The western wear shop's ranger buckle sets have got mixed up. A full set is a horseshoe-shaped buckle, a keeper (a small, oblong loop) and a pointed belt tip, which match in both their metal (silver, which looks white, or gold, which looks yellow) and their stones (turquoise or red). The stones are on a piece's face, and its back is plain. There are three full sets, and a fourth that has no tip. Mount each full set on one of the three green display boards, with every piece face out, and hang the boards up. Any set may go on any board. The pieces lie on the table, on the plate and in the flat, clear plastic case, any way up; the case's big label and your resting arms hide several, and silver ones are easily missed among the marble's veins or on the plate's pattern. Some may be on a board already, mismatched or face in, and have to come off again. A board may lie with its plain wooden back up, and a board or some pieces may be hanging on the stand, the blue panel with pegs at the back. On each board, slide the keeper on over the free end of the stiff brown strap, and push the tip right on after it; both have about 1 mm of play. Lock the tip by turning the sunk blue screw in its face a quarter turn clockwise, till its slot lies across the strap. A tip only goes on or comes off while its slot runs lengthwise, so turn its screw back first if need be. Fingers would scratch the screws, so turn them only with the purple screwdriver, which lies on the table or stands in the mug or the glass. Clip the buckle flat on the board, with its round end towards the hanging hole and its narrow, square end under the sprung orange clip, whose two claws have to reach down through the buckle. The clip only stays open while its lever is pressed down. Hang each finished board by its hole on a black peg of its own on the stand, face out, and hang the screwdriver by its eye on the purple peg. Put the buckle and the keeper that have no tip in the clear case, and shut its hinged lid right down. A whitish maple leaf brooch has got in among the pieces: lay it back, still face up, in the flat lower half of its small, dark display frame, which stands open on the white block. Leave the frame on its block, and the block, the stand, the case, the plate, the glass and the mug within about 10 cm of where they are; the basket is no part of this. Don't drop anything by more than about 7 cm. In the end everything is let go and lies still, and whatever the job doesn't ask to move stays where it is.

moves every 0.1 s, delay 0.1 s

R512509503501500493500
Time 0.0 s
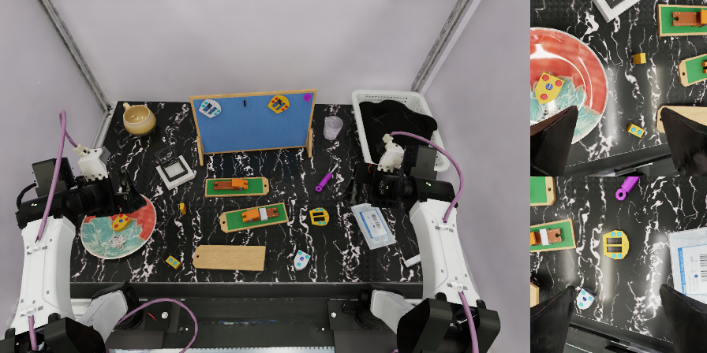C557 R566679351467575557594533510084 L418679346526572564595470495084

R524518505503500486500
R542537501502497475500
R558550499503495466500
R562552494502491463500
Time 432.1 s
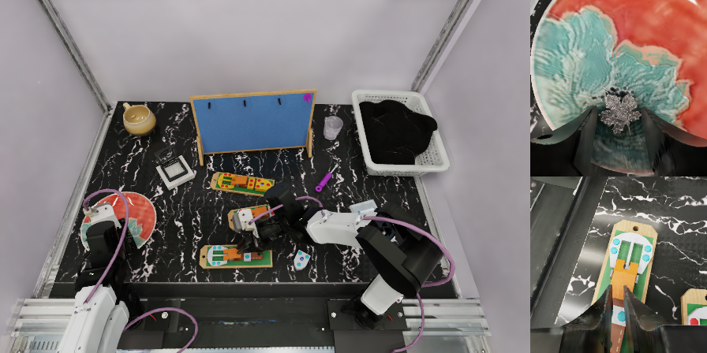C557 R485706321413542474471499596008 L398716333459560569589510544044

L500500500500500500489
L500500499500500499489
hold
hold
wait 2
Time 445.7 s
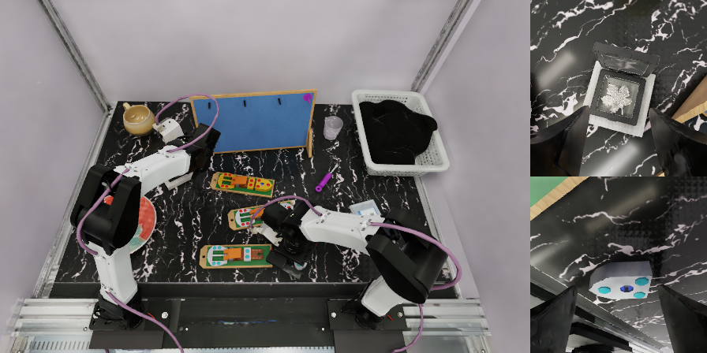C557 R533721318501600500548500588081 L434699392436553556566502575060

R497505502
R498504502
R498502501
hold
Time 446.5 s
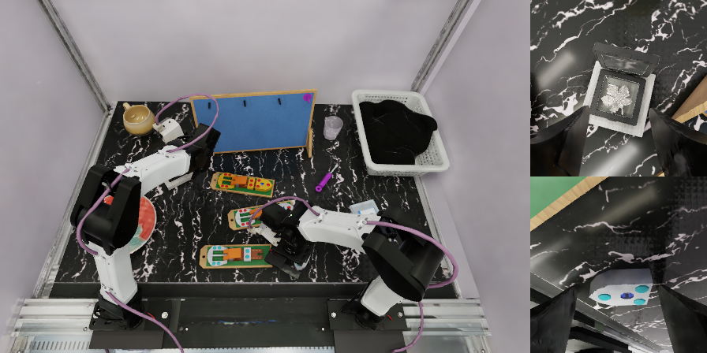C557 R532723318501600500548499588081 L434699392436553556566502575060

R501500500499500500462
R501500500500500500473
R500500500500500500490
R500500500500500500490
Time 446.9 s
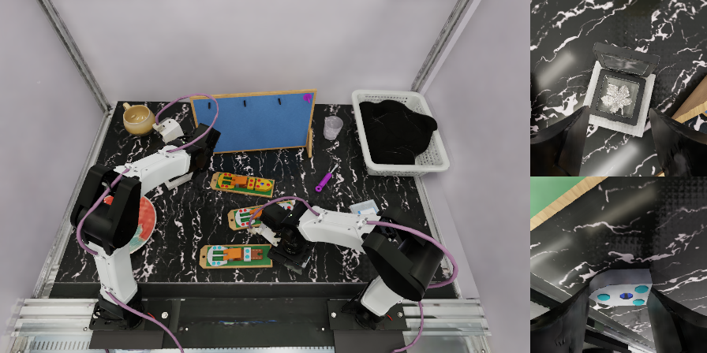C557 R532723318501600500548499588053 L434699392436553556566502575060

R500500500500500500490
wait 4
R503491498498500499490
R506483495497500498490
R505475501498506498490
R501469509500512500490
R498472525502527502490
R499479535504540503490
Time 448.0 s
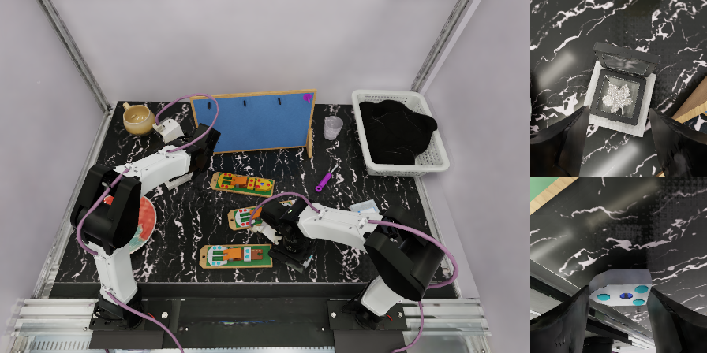C557 R534719319503600498551500586053 L434699392436553556566503575060

R503488537503547502490
R505496534501548500490
R507500531500545499490
R507499531500543499490
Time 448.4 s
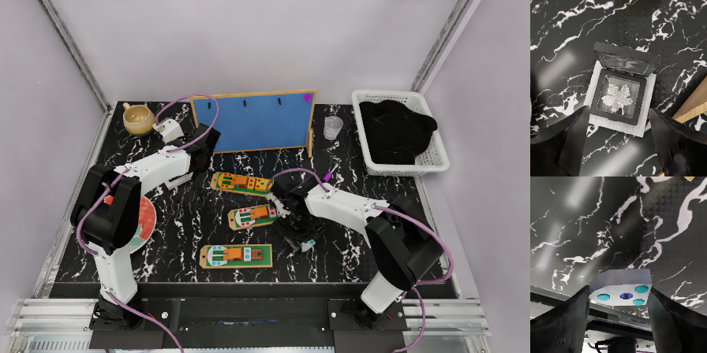C557 R535716330501600500581499558053 L434699392436553555566503575060

R506499529501538500490
R505499527502534501490
R503503522502527501490
R501505520503522501490
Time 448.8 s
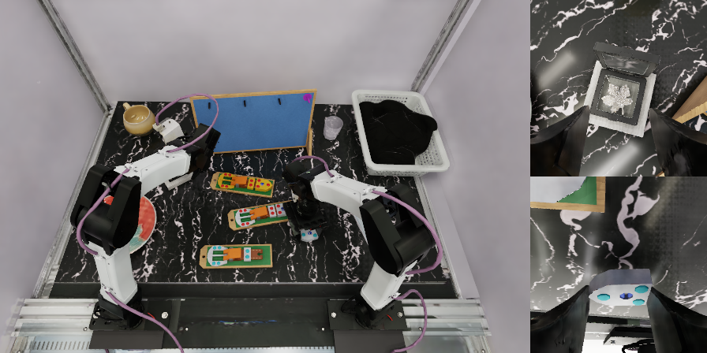C557 R539718337502600498596499527053 L434699392436553555566503575060

R498508516503515501490
R496510514503510501490
R497508510503507501490
R499507506501505501490
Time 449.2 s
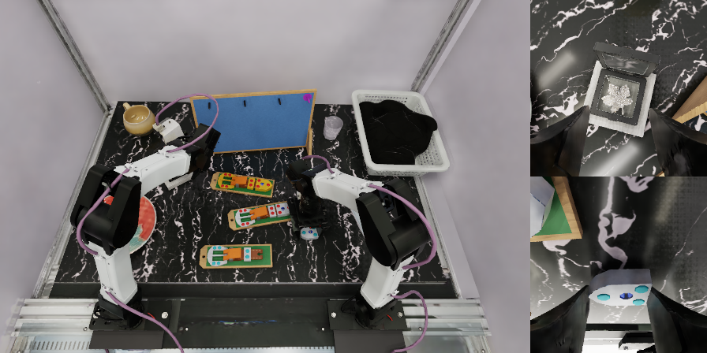C557 R539721339502600497599498516053 L434699392436553555566503575060

R500503504501505500490
R501502502501504500490
R501502501500504500490
R501501501500504500490
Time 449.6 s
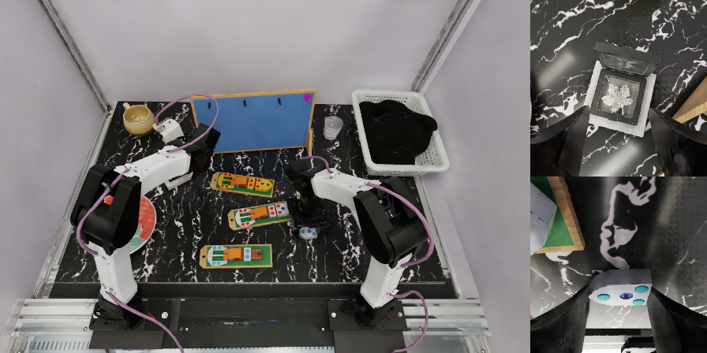C557 R539723340502600498599499515053 L434699392436553555566503575060

R501501501500504500490
R501501501500504500490
R501501501500503500490
hold
hold
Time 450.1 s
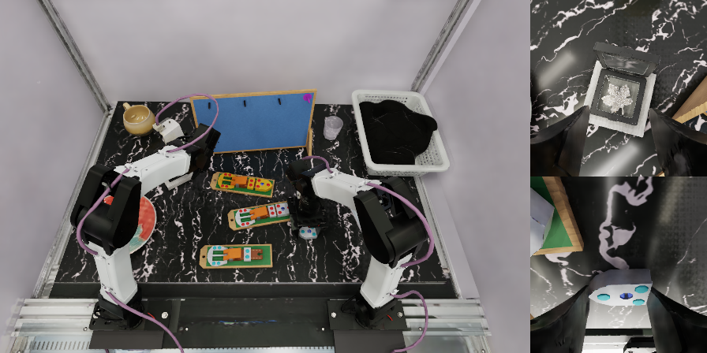C557 R539723340501600498599499512053 L434699392436553555566503575060

hold
hold
R500501500500500500518
R500501500500500500518
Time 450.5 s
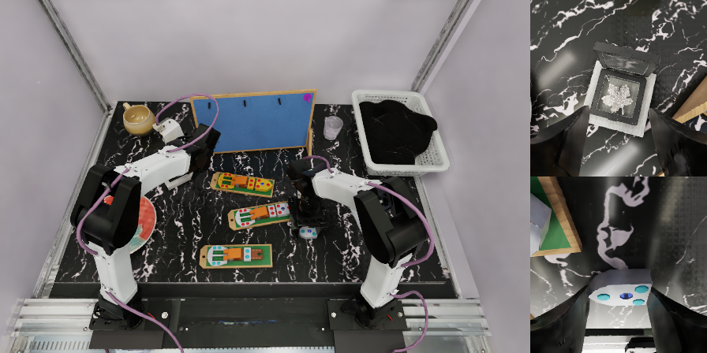C557 R539723340501600498599499511054 L434699392436553555566503575060

R500501500500500500515
R498501500
R497501500
R497501500
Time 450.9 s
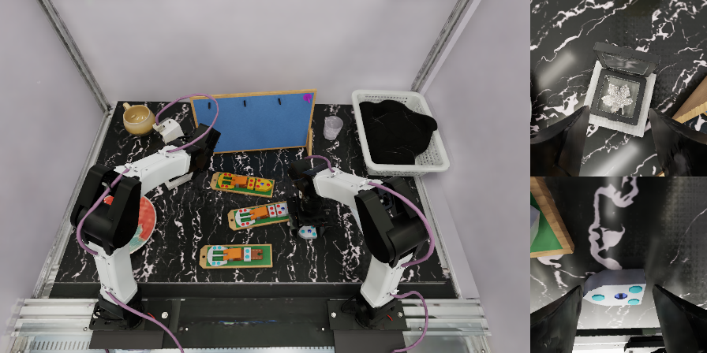C557 R540723340502600498599498510069 L434699392436553555566503575060

R498501501
R498501501
R498501501
R498501501
R498501501
R498501501
R498501501
R498501501
R498501501
R501493497499499499500
R503485493497499498500
R504471500500501497500
R504457508503502496500
R508455540515513494500
R514458567527524492500
R523468581533534490475
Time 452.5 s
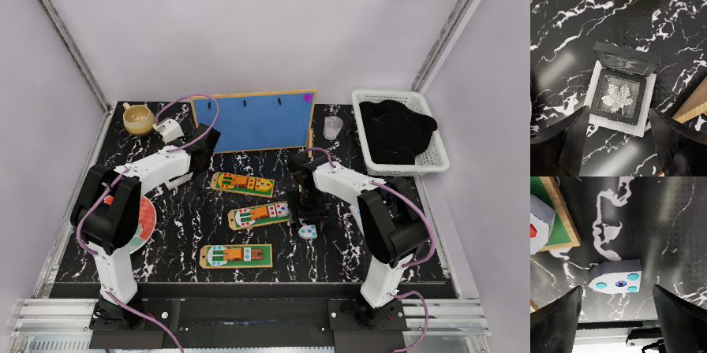C557 R540717345505600502600495505069 L434699392436553555566503575060

R532475587535541490475
R535478587535543491482
R536481586534544492500
R530483568527536495500
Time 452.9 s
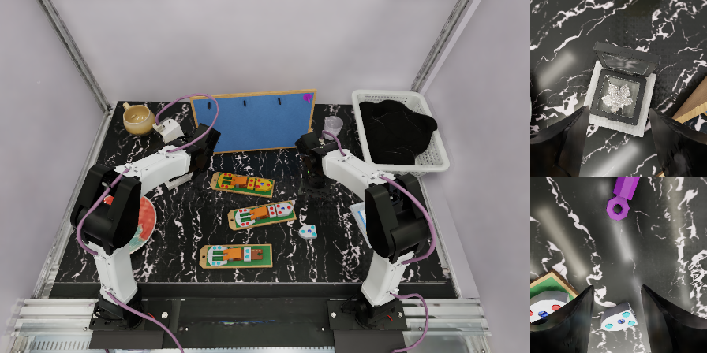C557 R548712368518595526594491467045 L434699392436553555566503575060

R524482552521529498500
R515482532515518499500
R510483521510511499500
R506485514507506498500
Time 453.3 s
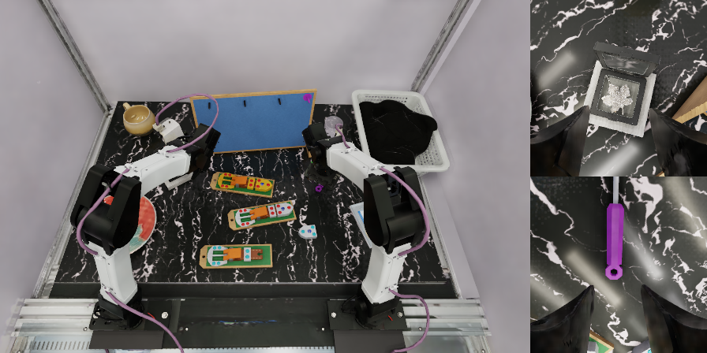C557 R554712380528590535582497443045 L434699392436553555566503575060

R506485512506504498500
R506485511505503497500
R505485511505502497500
R505487509504502498500
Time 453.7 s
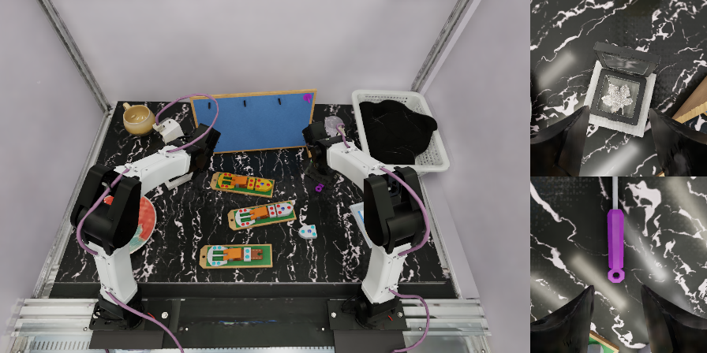C557 R554710381529589537580498441045 L434699392436553555566503575060

R505492504502501498500
R504496500
R502498498
R500498498
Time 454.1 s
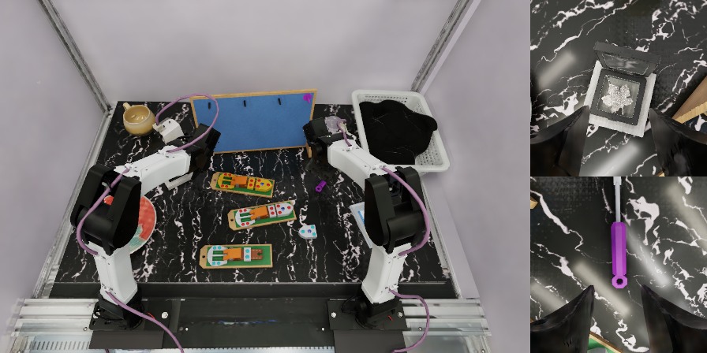C557 R555708384531587539579499439045 L434699392436553555566503575060

R500498498
R499498498
R499498499
R499498500
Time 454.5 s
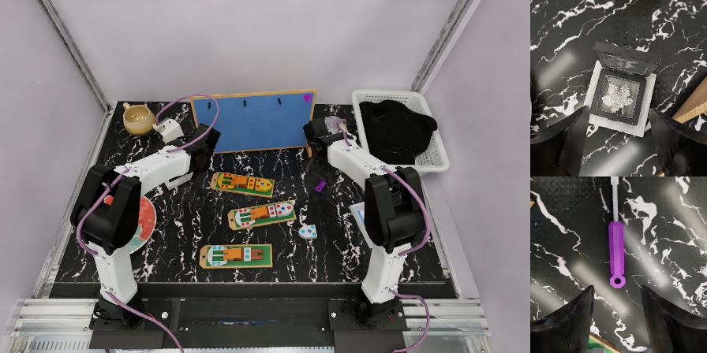C557 R555708383532587538579498439045 L434699392436553555566503575060

R499498500
R499498500
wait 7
R499503503502500501500
R498507506
R499515507502500502500
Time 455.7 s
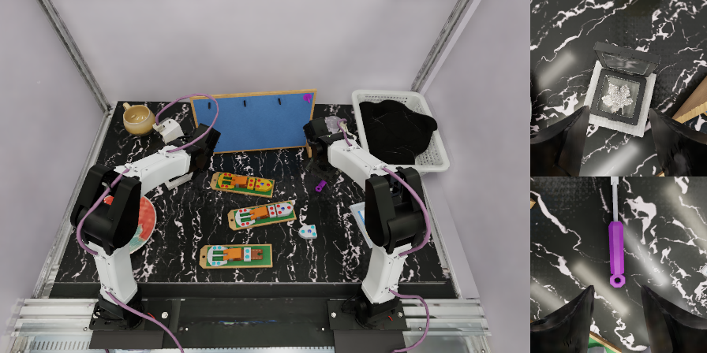C557 R555708383531587539579498439045 L434699392436553555566503575060

R500523507
R501529505
R503534502
R503537500
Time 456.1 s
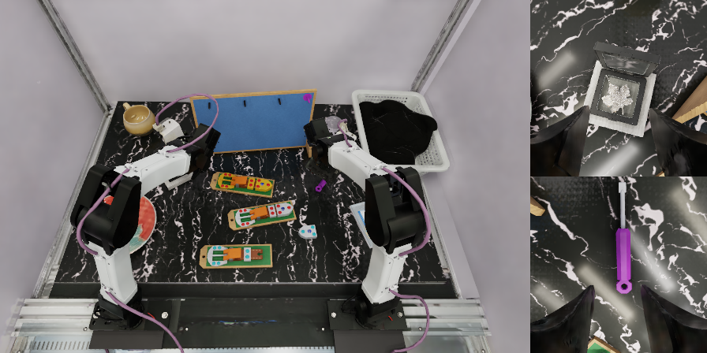C557 R555709386530585542579502439045 L434699392436553555566503575060

R503539499496500500500
R503537496495499499500
R503533495495499499500
R503528495495499499500
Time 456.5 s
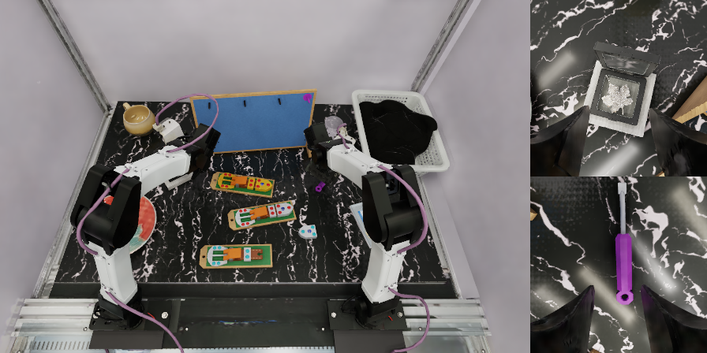C557 R556714386531585542579502439045 L434699392436553555566503575060

R502524495495499500500
R502523495495500500500
R502522495495500500500
R502522495495500500500
R502522495496499500500
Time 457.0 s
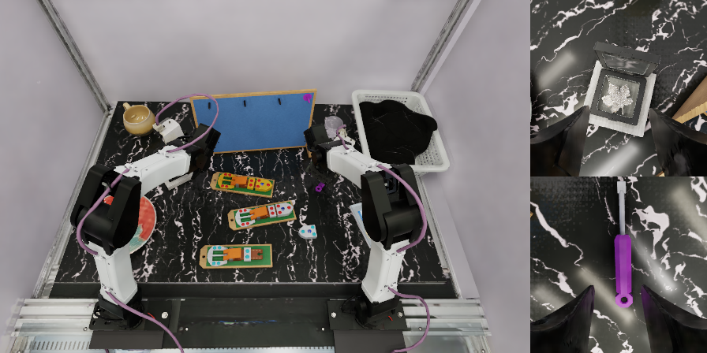C557 R556715386531585542579502439045 L434699392436553555566503575060

R502519495496499500500
R501512496
R499503500
hold
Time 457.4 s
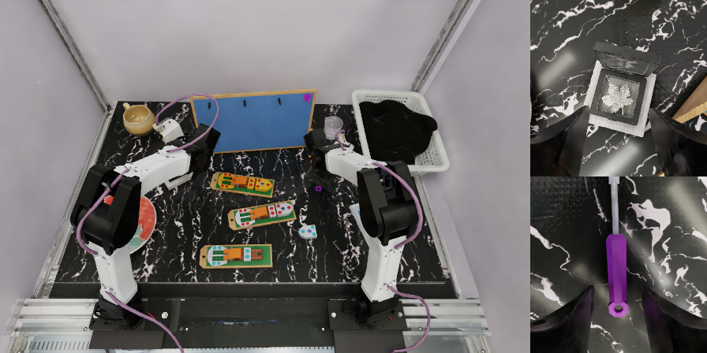C557 R556720385531587538579499439045 L434699392436553555566503575060

hold
hold
hold
R500499499500500500463
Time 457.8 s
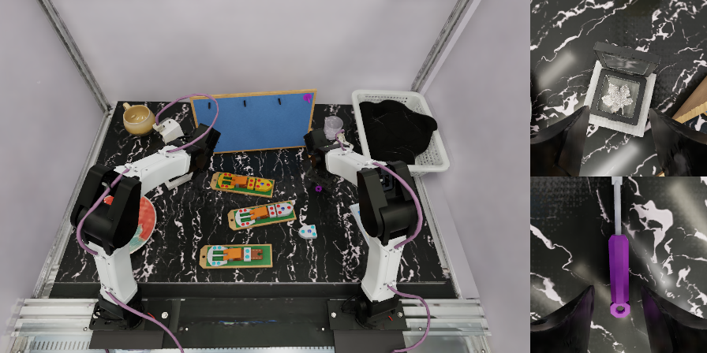C557 R556720385530587539579499439045 L434699392436553555566503575060

R500499499500500500463
R500499500500500500475
R500499499500500500493
R500499499500500500492
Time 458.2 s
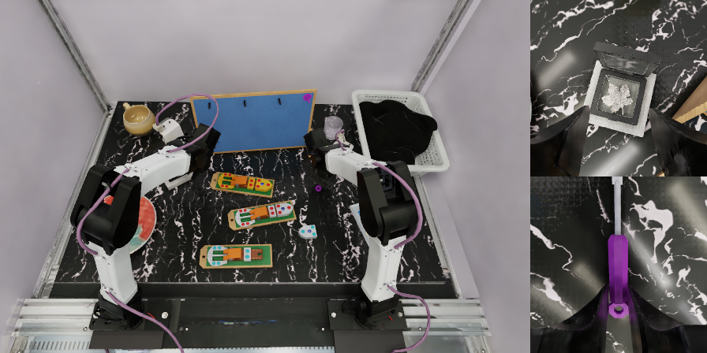C557 R556720385530587539579499439016 L434699392436553555566503575060

R500500499500500500492
hold
hold
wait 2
R501494496498500499490 L513507496492506493475
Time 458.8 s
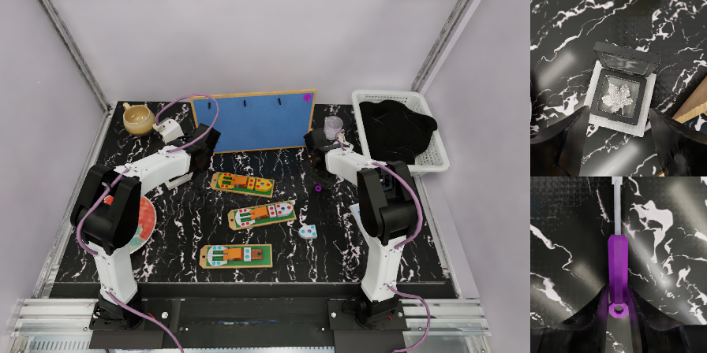C557 R556720385530587539579499439016 L434699392436553555566503575060

R501489493497500499490 L525514492483511485475
R495477493497499502490 L546510487473520474482
R488465493497498505490 L562500485467526465500
R465452496500495513490 L573485480466530459500
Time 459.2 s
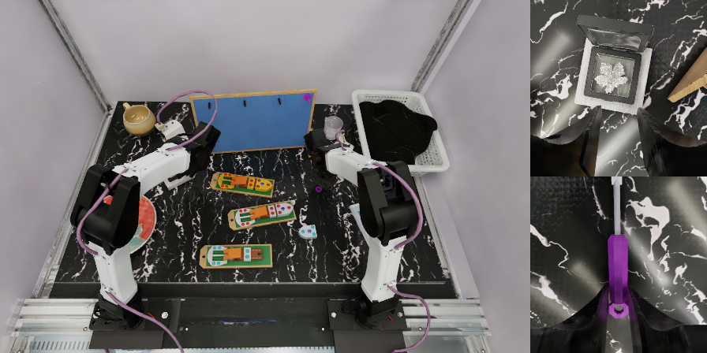C557 R556720383530588536580498439016 L441701389449568553574503567035

R445442501505492520490 L574478471464532457500
R430437497506489526490 L570468459465533456500
R422437491505488528490 L568459452466533455500
R423437483503488529490 L563445447470532454500
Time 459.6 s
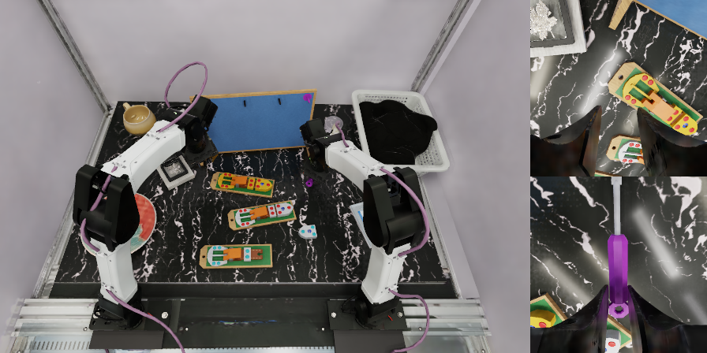C557 R543708383513591540584512447016 L462691385495592539588485546035

R426436479502489529490 L559435446473531453500
R429434473501488529490 L552427447478529454500
R431431469500488529490 L546422449481528454500
R435428464499487528490 L541428457487524458500
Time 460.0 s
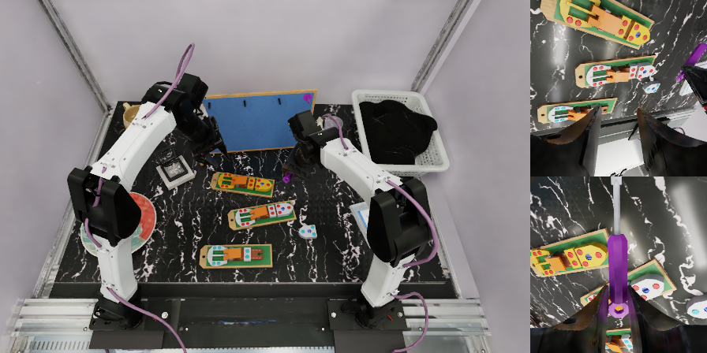C557 R523693377485590541584533458016 L477672374541590515586457528035

R438427460498486528490 L538436465492522462500
R444427456498486526490 L531466476494515475500
R450428454498486525490 L526490486496509485500
R462438462499490520490 L519501493497505492500
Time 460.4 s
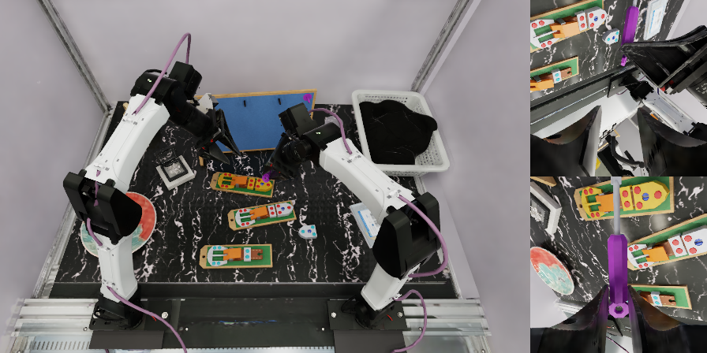C557 R506677367460584536580551469016 L486657365566575501574435519035

R471448471500493516490 L515502496498504494500
R482463483500496511490 L512495499500503493500
R488474491500498508490 L510493501501502493500
R492479494501499506490 L509493501501502493500
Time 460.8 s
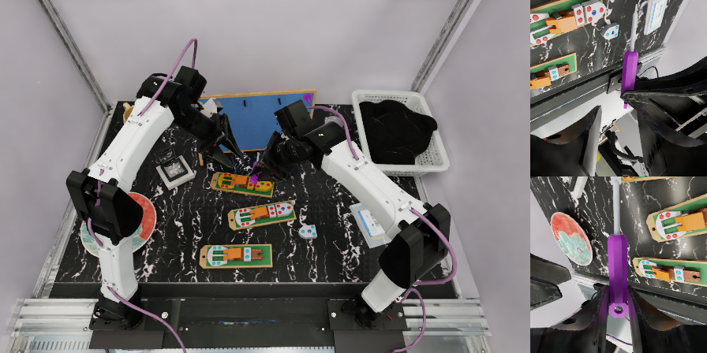C557 R498667359448579532576560474016 L488659364566575498574436519035

R493480496501499506490 L509493500500502493500
R493480496502499505490 L508494499500502494500
R493480496502499505490 L506495499500501496500
R494481497502499505490 L504498499
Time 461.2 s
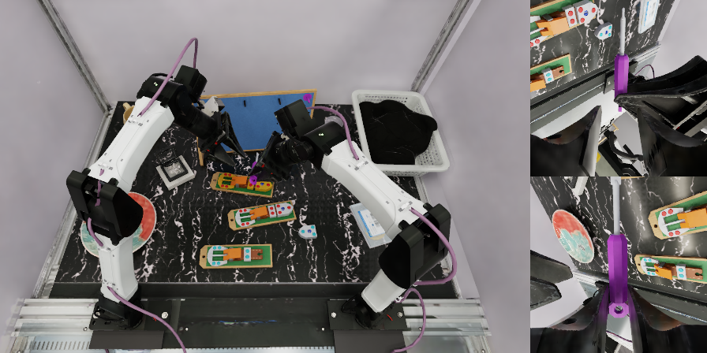C557 R498666359447579531575561473017 L489658364569572498571432517035

R496485497502499504490 L502499499
R498492498
hold
R499502501
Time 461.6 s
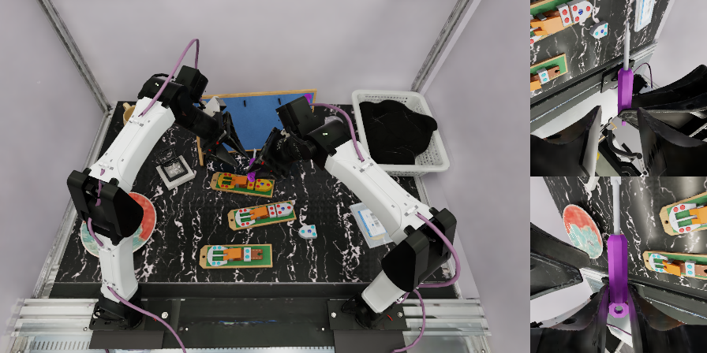C557 R497661358444576533572564475017 L490658364570571497570431518035

R499503501
R500503502
R500503502
R500503502
R500503502
R500502502
R500503502
R500502502
R500502502
R500502502
R500502501
R500502501
R500502501
R500502501
R500502501
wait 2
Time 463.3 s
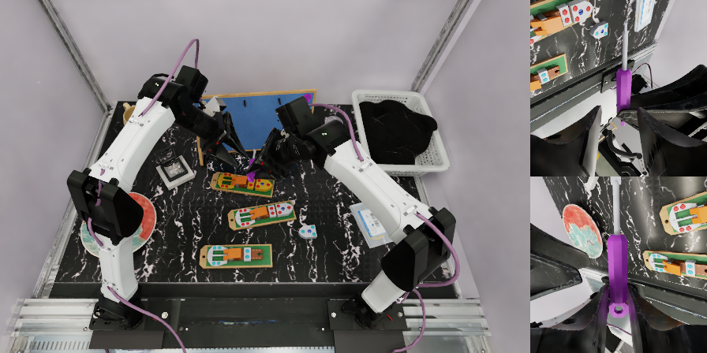C557 R496661358444576532572564475017 L490658364570571497570431518035

hold
L506501502502501500500
L512502504504501499500
L515506502503501499500
L516510502501500499500
L511509502
L506504504
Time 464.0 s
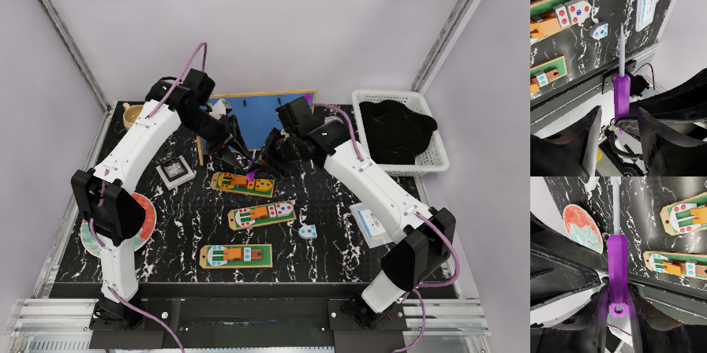C557 R496661358443576532572564475017 L494660363570572496571432516035

L503500506
L502499505
L501499504
L501499504
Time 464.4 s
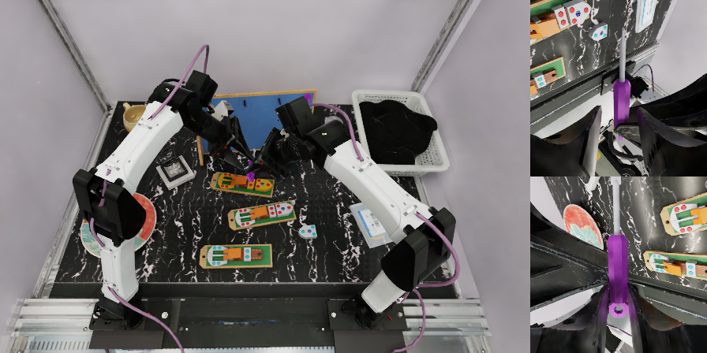C557 R496661358443576532572565475017 L495660363570571497571432517035

L501499503
L501500502
hold
hold
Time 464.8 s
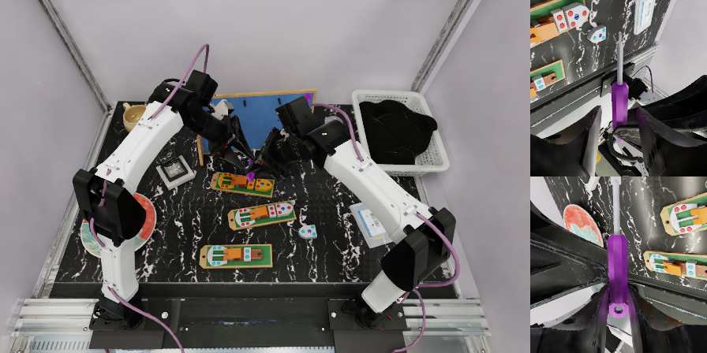C557 R496661358443576532572565475017 L495661364570571498570431517035

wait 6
L500499500
L501500501
L502501501
L503502501501500500500
L504503501
L505504501
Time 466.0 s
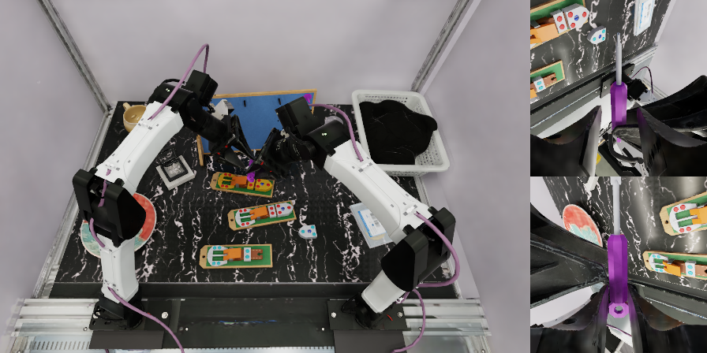C557 R496661358444576532572564475017 L495661365570571498570431516035

L506505501
L507505501
L508507501
L509508500
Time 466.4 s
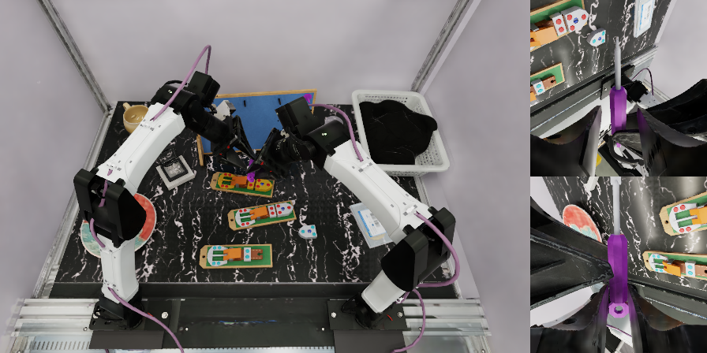C557 R496661358444576532572564475017 L496662365570571499570431516035

L508509500
L507507499
L505505500
L503502500
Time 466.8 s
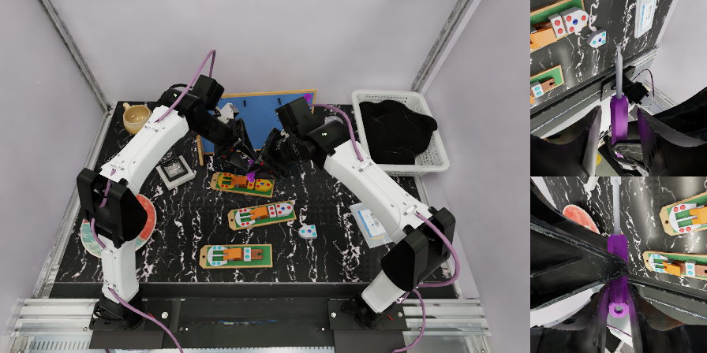C557 R496661358444576532572564475017 L498664364570571498570431516035

L502500501
hold
hold
hold
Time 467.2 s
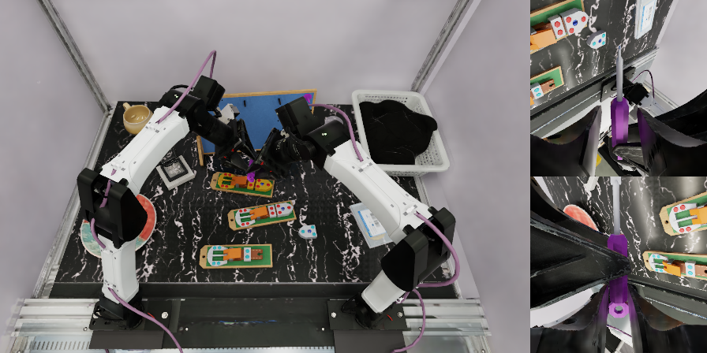C557 R496661358444576532572564475017 L499664364570571498570431516035

L501500500500501500472
L501500500500501500472
L501500499500501500481
L501500499499501500492
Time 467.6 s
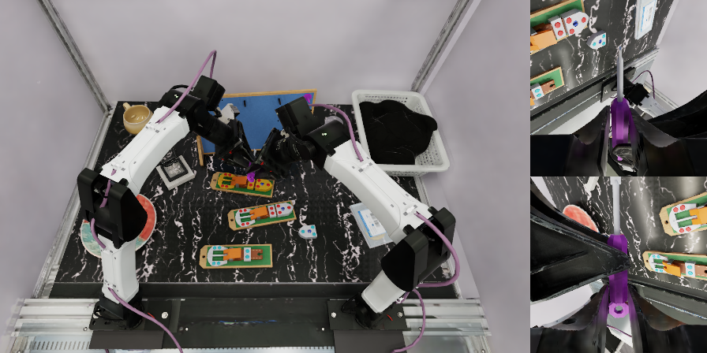C557 R496661358444576532572564475017 L499664365570571499570431516017

L501500499499501500492
L501500499499501500492
hold
hold
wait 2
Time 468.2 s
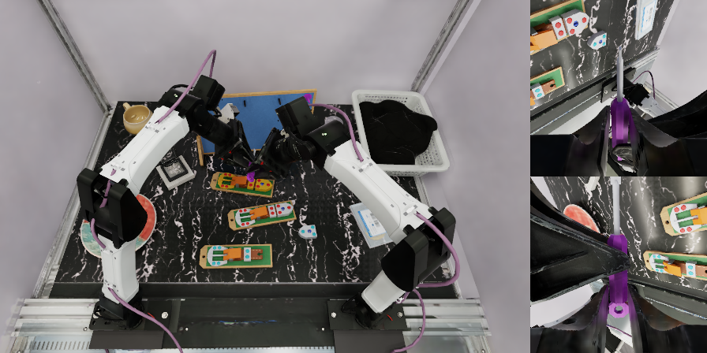C557 R496661358443576533572565475017 L498664365570572499571431516017

L502501499
L502501499
L502501499
L502501499
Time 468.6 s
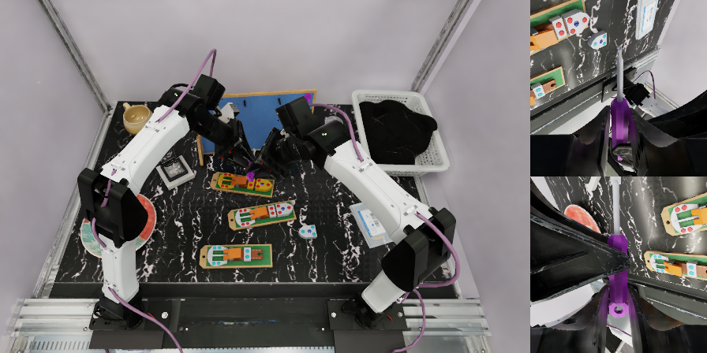C557 R496661358443576533572565475016 L498664365570572499571431515017

L502501499
hold
hold
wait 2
R500500500500500500514
